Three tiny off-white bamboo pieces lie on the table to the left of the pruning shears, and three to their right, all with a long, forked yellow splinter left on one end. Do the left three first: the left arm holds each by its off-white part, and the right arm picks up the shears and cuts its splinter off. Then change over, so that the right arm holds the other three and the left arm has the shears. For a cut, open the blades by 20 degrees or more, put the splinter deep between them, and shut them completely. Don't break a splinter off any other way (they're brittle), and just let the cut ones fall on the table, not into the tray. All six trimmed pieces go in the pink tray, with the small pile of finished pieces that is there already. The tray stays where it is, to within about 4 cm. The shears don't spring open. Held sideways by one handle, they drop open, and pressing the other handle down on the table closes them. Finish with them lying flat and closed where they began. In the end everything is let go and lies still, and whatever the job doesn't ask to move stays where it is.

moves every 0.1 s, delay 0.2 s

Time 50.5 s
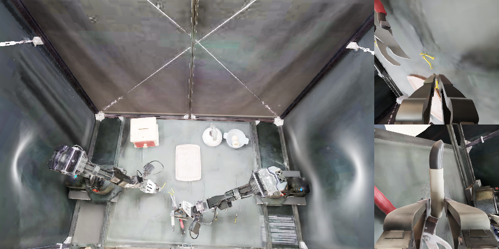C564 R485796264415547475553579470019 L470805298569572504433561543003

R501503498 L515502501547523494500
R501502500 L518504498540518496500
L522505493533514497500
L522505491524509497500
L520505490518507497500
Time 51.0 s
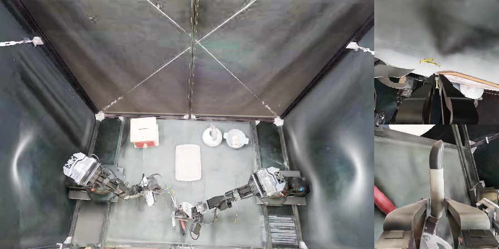C564 R486798263416549474555578471019 L475807297579558520464518591003

L515502494510503497500
L510498497505501498500
L506497500
L505496500
L505497500
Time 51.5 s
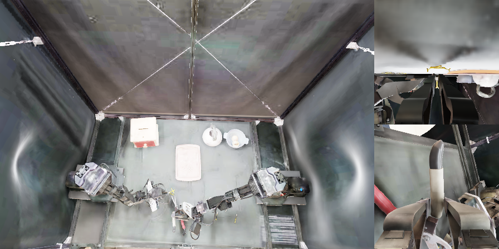C564 R486798263417549474555578471019 L480810295581553525471500596003

L505497499
L503497500
L502498500
hold
hold
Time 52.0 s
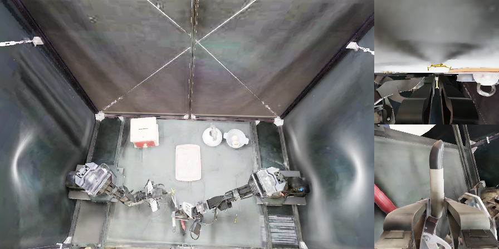C564 R487798263417549474555578471019 L481809294582552525471500596003

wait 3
L500499496
L502498492
L502497488
L502497486
L503496487
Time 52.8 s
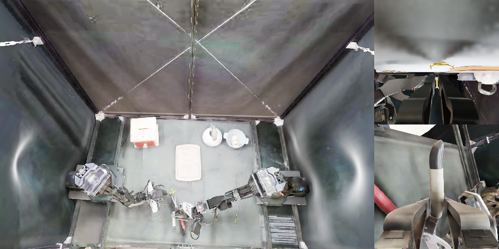C564 R487798263417549474555578471019 L481809293582551525471499596003

L503496488
L504497491
L504497493
L502497496
L501498497
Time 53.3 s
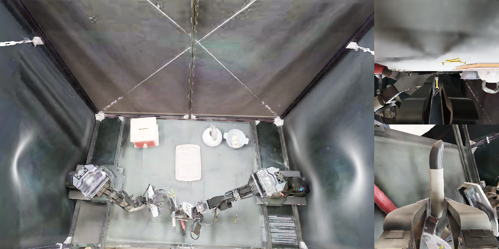C564 R487798263417549474555578471019 L483807288582551525471499596003

L501498497
L501498497
L501498498
L501499498
L501498499
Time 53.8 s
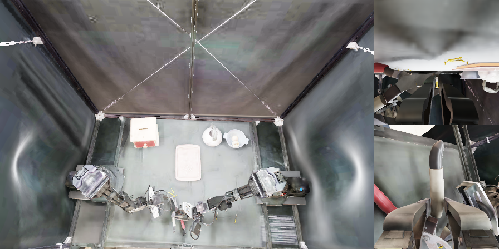C564 R487798263417549474555578471019 L483807287582552526471499596003

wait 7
R500500501502500501490
R500502502504499502490
R502504501506497502490
R503506501507496502490
R504507502509495502490
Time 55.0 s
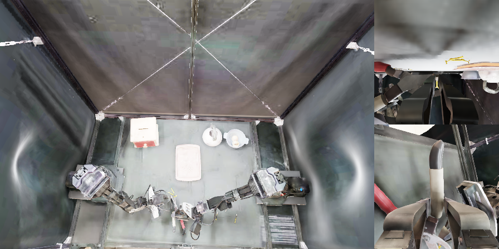C564 R486798263416548475554580473019 L483807287582552525471499596003

R504507502511494503490
R503507503512493503490
R503507503513494503490
R504509503513493503490
R506510501513493503490
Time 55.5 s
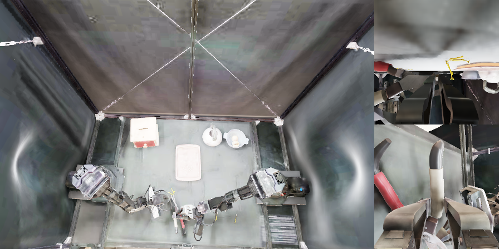C564 R488800262416548475552585491019 L483807287582552525471500596003

R507511500512493503490
R507511500511494503490
R506511501510495503490
R506512501509495502490
R505509501507497501490
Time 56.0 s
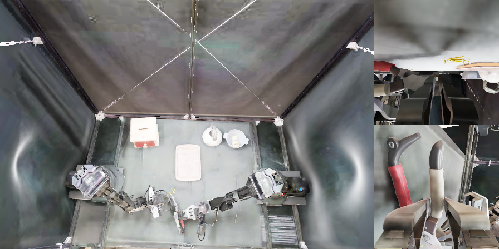C564 R490804263416548475546588512019 L483807287582552525471500596003

R505508501505497500490
R504506500503498500490
R503505500
R502504501
R503504500
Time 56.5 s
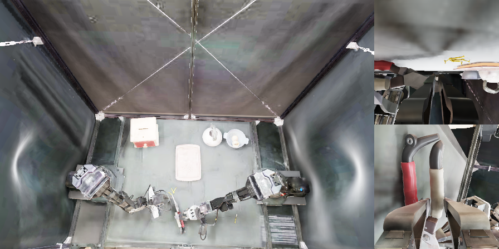C564 R491806263416548475544588521019 L483807287582552525471500596002

R503504501
R503504501
R502503500
R501503501
R501502501
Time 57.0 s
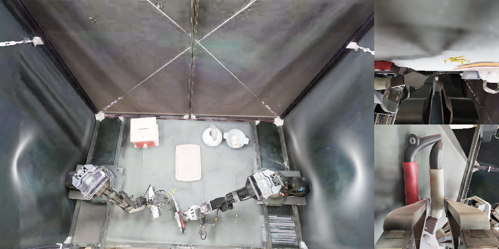C564 R491806263416548475543588521019 L483807287582552525471500596002

R501502500
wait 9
L495498505499501501500
L490494510500503503500
L490492519499505506500
L494490526499507508500
R499501500501500496490 L508493532501511511500
R499502500501500492490 L520496533503515514500
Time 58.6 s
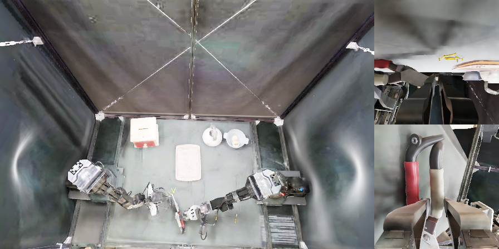C564 R491806263416548475543587522019 L481805290581555521476499597002

R498503500503500488490 L531498536507521516500
R498504500503500486490 L539496535510526517500
R499505502504500483490 L540496536515531519500
R501505503504500482490 L539498536519534520500
R503506505505500480490 L535501534521533520500
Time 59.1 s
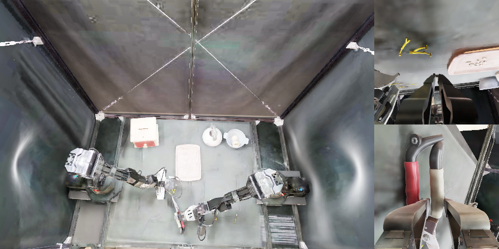C564 R490807262423560476554580525019 L491804305569572505506487599002

R505506507505500478490 L532502531521531520500
R506508511507501476490 L524509526517524518500
R507508512507501476490 L518514521513518516500
R507507514508502476490 L513516516509512512500
R508507516509502475490 L510515512506509510500
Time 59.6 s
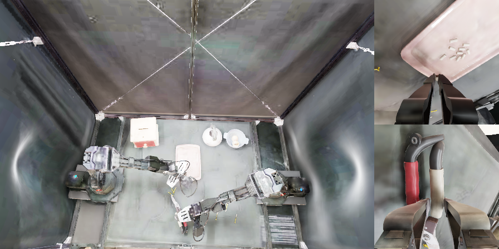C564 R492810263446582481576557532019 L504807318546589502555470578002

R508506516509502476490 L507508508503504505518
R508504516508502478490 L505501505502501502518
R507501515507501482490 L504497503501500500512
R506499516506501485490 L504496502
R507496516504500489490 L505488501
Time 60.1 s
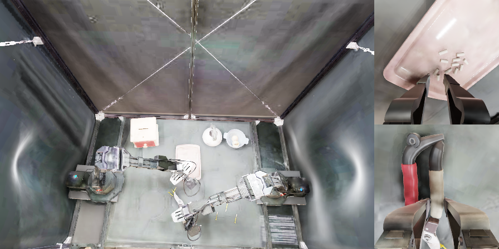C564 R497814267479598494590522537019 L506812322535594505567471569019

R506494516503499493490 L505480501
R504491514502498495490 L493472500
R503490512501498497490 L483463499499499496500
R500490509501498498490 L469469497500499495505
R498489507500498499490 L459479496500500495505
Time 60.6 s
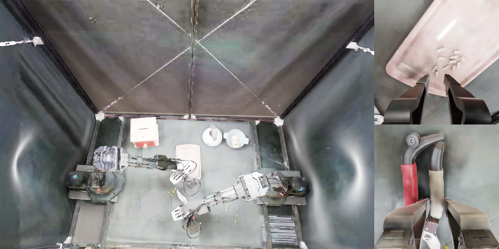C564 R502815272495600499592505539019 L504808322534594505567472569020

R496490504500497498490 L464486496500500496500
R493491502500497498490 L471490496500500496500
R492491501 L484493497
R493491501 L493495498
R493491501 L498497499
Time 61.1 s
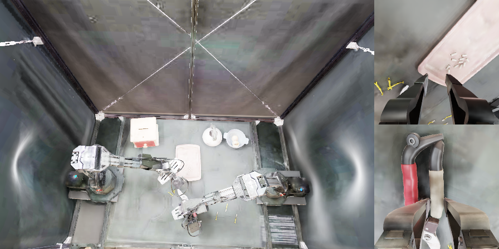C564 R503815274502600502590498543019 L491801320539592505565468569024

R493491501 L499498499
R493491501 L499498499
R494492500 L499498499
R497494499
R498495498
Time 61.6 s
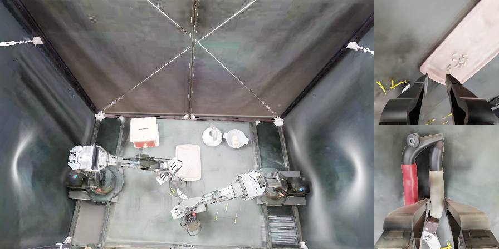C564 R502814274501600501590498543019 L489800320540591505564468569024

R499496498
R499496499
R499496499
R500497499
R499497499
R499497499
R500498499
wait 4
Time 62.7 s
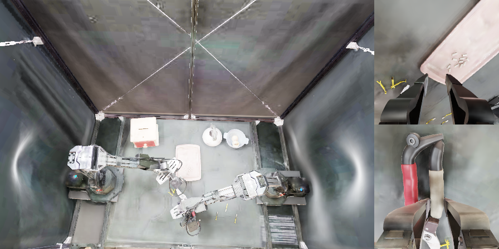C564 R502813274501600501590499543019 L489800320541591505564467569024

hold
R500502500
R500504500
R501505500
R501506500
R502506500
R503507501
R503506501500500499514
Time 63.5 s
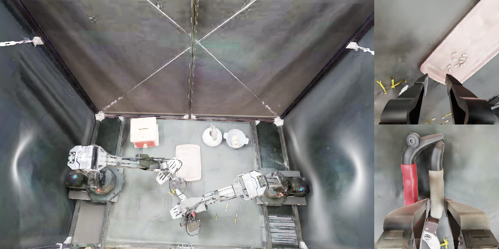C564 R501813274499600500590500543019 L489800320541591505564467569024

R503506501500500499507
R504506501501500498505
R505508501
R504507501
R504507501
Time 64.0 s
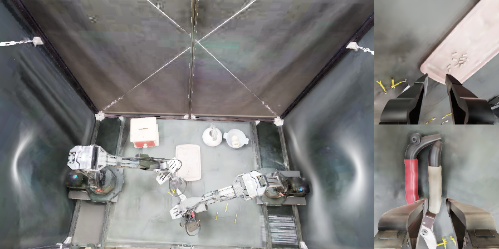C564 R501813274498600500590501543026 L489800320541591505564467569024

R503507500
R503506500
R502504501
R501503500
R501502500
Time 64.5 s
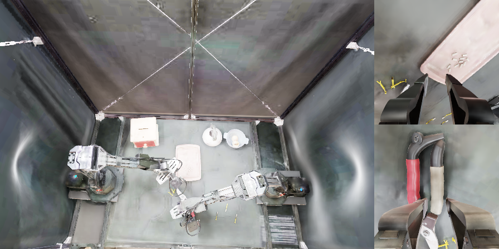C564 R501813274500600501590500543026 L489800320541591505564467569024

hold
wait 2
R500495500
R500491500
R500483500
R498475499
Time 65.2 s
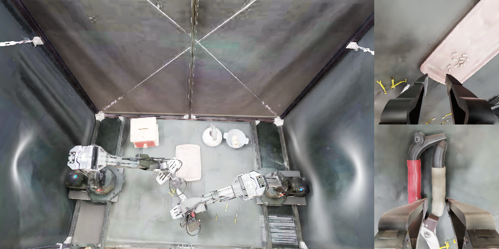C564 R502814274501600501590499543026 L489800320541591505564467569024

R495468498498500506500
R493464498497500510500
R509470497491504508500 L504500493500502503500
R526479496485508504500 L507500486499505505500
R544487497479514501500 L514500471499509509500
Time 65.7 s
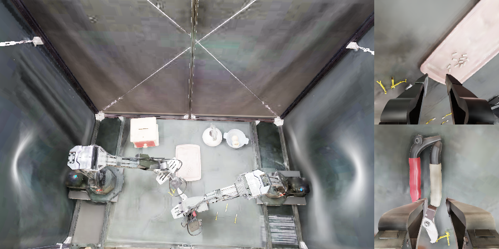C564 R503807274498600500591502542026 L489800320540591505565468569024

R554494500475519499500 L518501460499511512500
R563497500475525499500 L524502446500515516500
R567499498475529498500 L528501438501517518500
R569500497478531499500 L531500434502516518500
R570501498481533499500 L531501434503516518500
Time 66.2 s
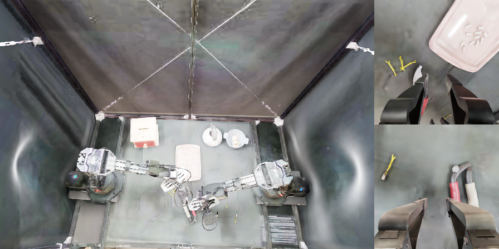C564 R526805272496595469598510518026 L496799305525597499579480558024

R568503499485531500500 L527504442503513515500
R565505499488529501500 L523507449503511512500
R556505500492524502500 L515514468502506507500
R549506500495518502500 L509518484501503503500
R537505499497512501495 L505512495
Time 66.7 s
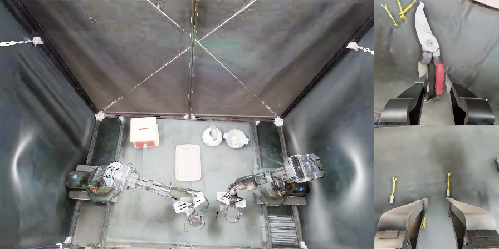C564 R556805271477585452596511473026 L508802279503600500592498539024

R528505500498508500495 L504505499
R516504501499505500500 L503500500
R508504501500503499500 L503500501
R503504502 L503499500
R502504501 L502499500
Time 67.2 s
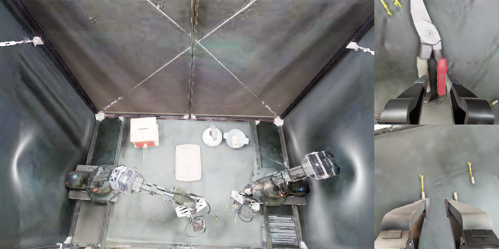C564 R569806270467581453590513459021 L509806276500600501593499537024

R502504501
R502504501
R502503501
R501503501
hold
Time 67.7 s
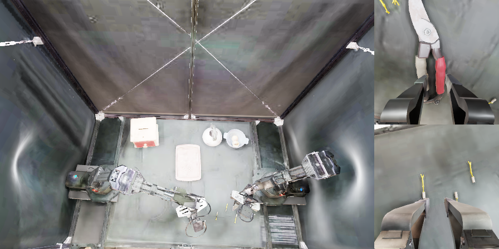C564 R569806270466582453590513458021 L510805276501600501593499538024

hold
hold
hold
hold
R502502497500498497500 L503502502
R504505494501496494500 L507505504500501501500
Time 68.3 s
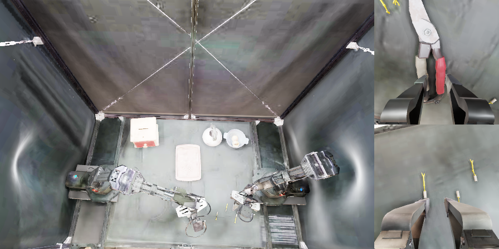C564 R570807270467582453590512458021 L510805276501600501593499538024

R505508489502494491500 L506508505
R504510486502491491500 L504509505
R501509488502493494500 L502510504
R498507493501496498500 L501511502
R496504496 L501511502
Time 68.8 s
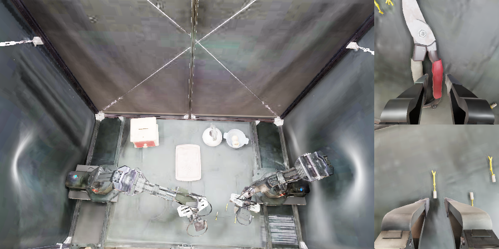C564 R573811268481586453593501464021 L511808277500600501593500538024

R495503497 L499511502
R496501497 L498510503
R496499498 L497509503
R496498498 L497507502
R497498498 L497505503
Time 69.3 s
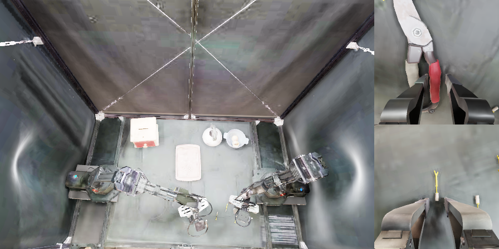C564 R573814267483587454594500465021 L512811277501600501593499538024

R497498498 L497503503
R496498498 L497503503
R497498498 L497503503
R497498499 L497503502
L498502502
hold
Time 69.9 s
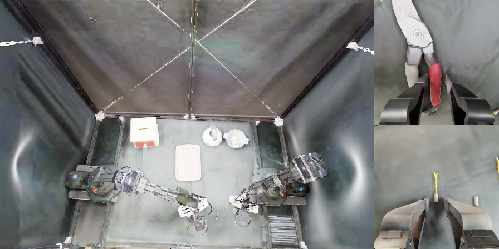C564 R572814266483587454594501466021 L512813277501600501593499537024

hold
R500501499 L500501500
hold
hold
hold
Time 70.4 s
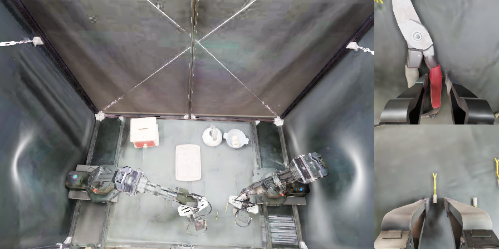C564 R572813266482587453594501466021 L512813278500600501593500537024

R499507497 L500507500
R499508496 L500509500
R499507497 L499509500
R503504502 L500505500
R504508501 L499504500
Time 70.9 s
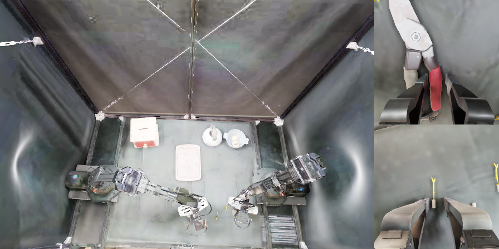C564 R571814265481586452594502466021 L512814278500600501593500537025

R503507500 L499501500
R504504502 L499501500
R505502504 L499500500
R505502504
R505502504 L499499500
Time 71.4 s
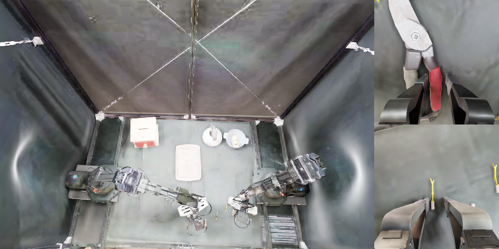C564 R570814264481586452594502466021 L512814278500600501593500537025

R504502504 L499498500
R504503503 L499497500
R500500500500500500500 L500500500
hold
hold
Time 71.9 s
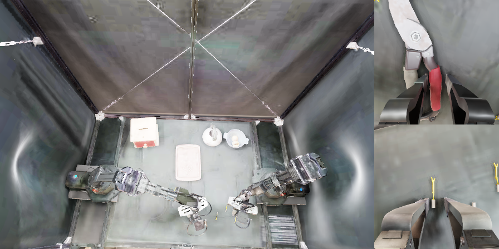C564 R571814265481586453594502466021 L512814278500600501593500537025

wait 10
R500503499
R500503499
R500502499
R500503499
R500503499
R502503500
R501502500
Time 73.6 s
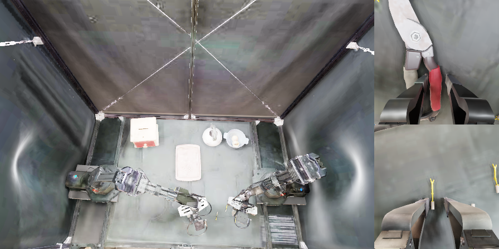C564 R570814264481586452594502465021 L512814278500600501593500537025

R502501501
R502500502
R502499502
R500500500500500500500
R500500500
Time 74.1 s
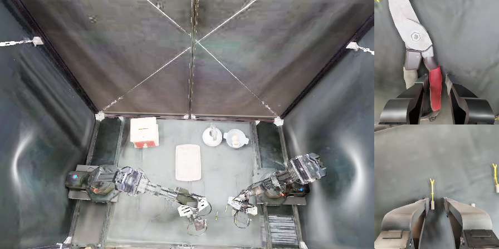C564 R570814264481586452594502466021 L512814278500600501593500537025

hold
hold
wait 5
R501502500
hold
hold
